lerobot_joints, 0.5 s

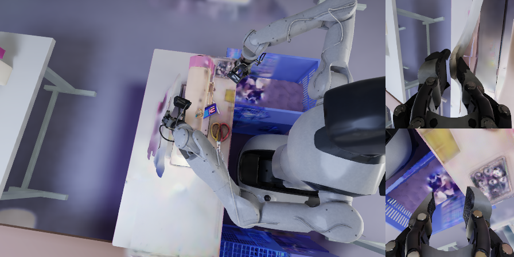R joints -76 20 64 -114 -9 -32 49, 306 -417 152, 10 14 -98, 82 -57 -1, 43. L joints 7 -86 -29 -57 69 -42 -38, 631 -86 277, 51 -53 -68, -80 -1 -60, 9. Camera 476 192 1208, 3 -25 -97, -99 -14 0
{"right_j1.pos": -76.2, "right_j2.pos": 19.5, "right_j3.pos": 63.8, "right_j4.pos": -114.5, "right_j5.pos": -9.2, "right_j6.pos": -32.2, "right_j7.pos": 49.0, "right_grip.pos": 35, "left_j1.pos": 7.2, "left_j2.pos": -85.7, "left_j3.pos": -29.3, "left_j4.pos": -56.9, "left_j5.pos": 69.0, "left_j6.pos": -42.1, "left_j7.pos": -37.6, "left_grip.pos": 8}

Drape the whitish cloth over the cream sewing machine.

{"right_j1.pos": -76.2, "right_j2.pos": 19.5, "right_j3.pos": 63.8, "right_j4.pos": -114.5, "right_j5.pos": -9.2, "right_j6.pos": -32.2, "right_j7.pos": 49.0, "right_grip.pos": 36, "left_j1.pos": 4.4, "left_j2.pos": -90.9, "left_j3.pos": -24.9, "left_j4.pos": -53.6, "left_j5.pos": 67.7, "left_j6.pos": -38.9, "left_j7.pos": -37.2, "left_grip.pos": 0}
